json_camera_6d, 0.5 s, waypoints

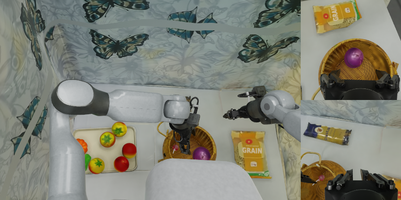R 321 68 1163, -29 17 94, 94 -12 31, 21. L 175 187 1156, 35 54 77, -28 84 -46, 89. Camera 1287, 2 -44 -90
{"right": {"position": [0.321, 0.068, 1.163], "rotation": [-0.163, -0.978, 0.130, 0.943, -0.116, 0.312], "gripper": 0.021}, "left": {"position": [0.175, 0.187, 1.156], "rotation": [0.894, 0.059, -0.444, -0.285, 0.840, -0.463], "gripper": 0.089}}

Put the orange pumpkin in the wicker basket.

{"right": {"position": [0.322, 0.068, 1.163], "rotation": [-0.163, -0.978, 0.130, 0.943, -0.116, 0.311], "gripper": 0.022}, "left": {"position": [0.046, 0.166, 1.130], "rotation": [0.947, -0.237, -0.215, 0.095, 0.849, -0.519], "gripper": 0.089}}
